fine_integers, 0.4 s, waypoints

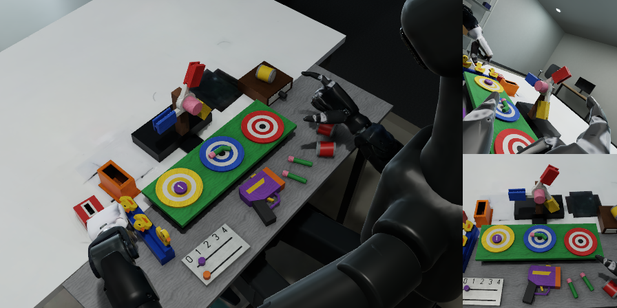R 392 -146 201, 55 81 19, 64 -56 52, 94, tips 13 71 173, 11 181 181, -2 93 119, -22 96 123, -41 100 123. L 473 332 64, -15 -47 -87, 95 -32 0, 0, tips 31 117 162, 31 141 169, 30 105 106, 50 108 102, 68 113 99. Camera -67 579 1036, 43 -45 -78, -72 -70 0
39201,-14564,20123,-13141,-12627,-21608,9398,1319,7127,17254,1092,18060,18063,-215,9275,11853,-2155,9643,12337,-4072,9984,12256,47350,33155,6390,22513,16231,-5934,0,3057,11708,16198,3130,14136,16906,3042,10537,10572,5045,10791,10227,6752,11344,9927

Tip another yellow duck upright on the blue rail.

39201,-14563,20122,-13141,-12628,-21608,9400,1318,7127,17254,1091,18062,18062,-215,9275,11853,-2155,9643,12337,-4072,9984,12256,47126,29964,8584,22674,16069,-5801,0,3059,11701,16200,3128,14119,16899,3042,10537,10572,5045,10791,10227,6752,11344,9927
